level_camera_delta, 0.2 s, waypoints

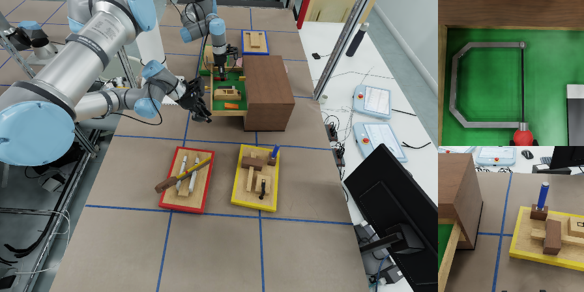R -36 730 662, 62 79 1, 1 0 -100, 37. L 32 862 1093, 11 99 -3, 2 -4 -100, 20. Camera 1006, 1 82 57, 100 -1 0

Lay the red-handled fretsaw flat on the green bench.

R500500500500500500499 L500498500500500500480
